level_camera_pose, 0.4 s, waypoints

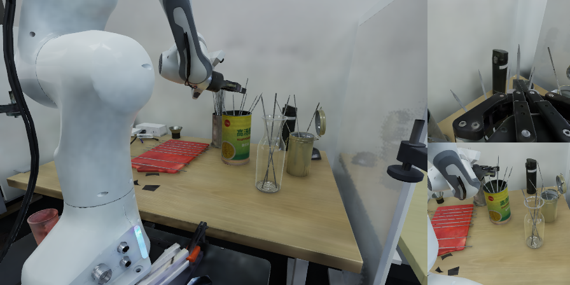R 118 78 930, 86 27 44, 46 -3 -89, 3. Camera 386, 0 31 95, 100 0 0
R529520482586527544546497411003

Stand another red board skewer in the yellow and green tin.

R528521483586524545547500412000
